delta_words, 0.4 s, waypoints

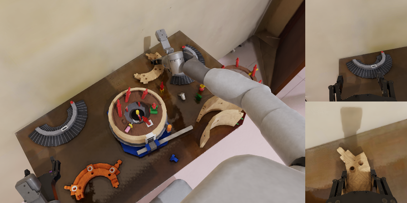R 28 856 714, -27 71 65, 92 -1 39, 48. L -348 689 150, -50 25 83, 86 1 52, 72. Camera 901, 0 88 48, 100 0 0

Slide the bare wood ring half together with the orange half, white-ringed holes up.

R left 1 up 3 tipaway 0 close 14 L right 0 tipaway 0 close 3
